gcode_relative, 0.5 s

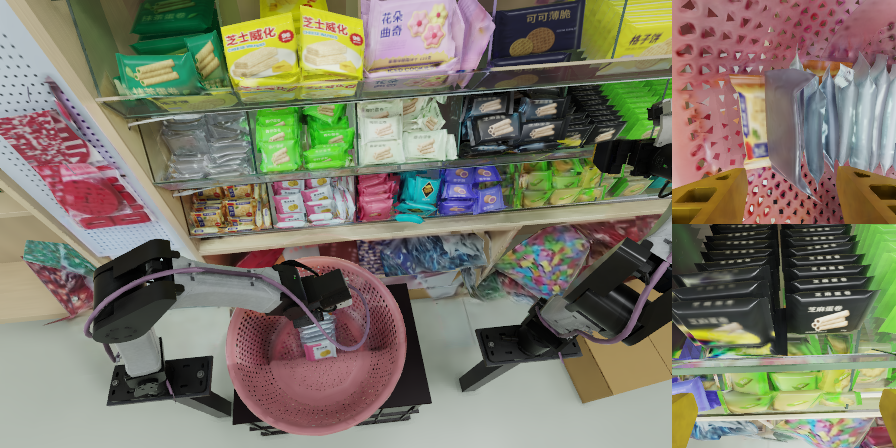R 272 -571 302, 84 -1 -55, -1 -100 -1, 94. L 144 74 14, 41 -7 -91, -91 -12 -40, 46. Camera -193 26 846, 54 -3 -84, -9 -100 -2

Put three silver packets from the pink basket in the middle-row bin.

T2 G91 G1 X0.0 Y0.0 Z0.0 A0.0 B0.0 C0.0 S44.7
